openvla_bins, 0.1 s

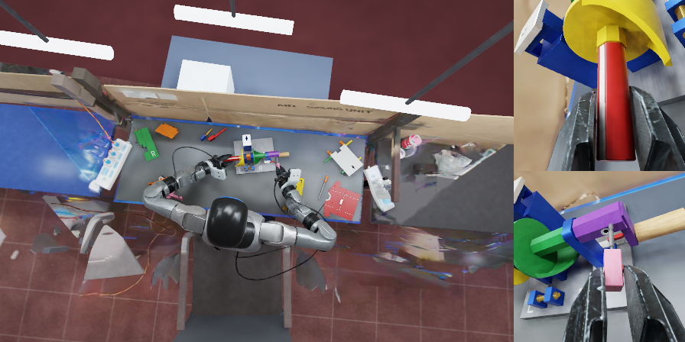R 95 -12 1199, -32 -78 54, 87 -2 49, 11. L -115 -55 1221, 83 -39 41, 8 80 60, 19. Camera 1270, 0 -15 -99

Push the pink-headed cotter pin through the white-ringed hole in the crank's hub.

128 128 128 128 127 129 0 128 128 128 128 128 128 0
